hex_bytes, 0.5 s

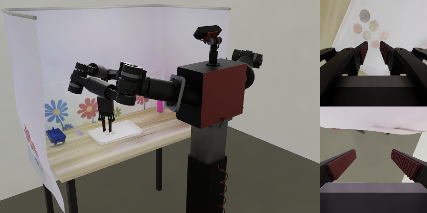R 260 708 2157, -1 100 0, -63 -1 77, 86. L -332 812 1803, 0 100 -1, 96 0 -29, 32. Camera 848, 0 34 94, 100 0 0

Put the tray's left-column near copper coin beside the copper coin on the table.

8008008008008008000007F181B8428008008009D0
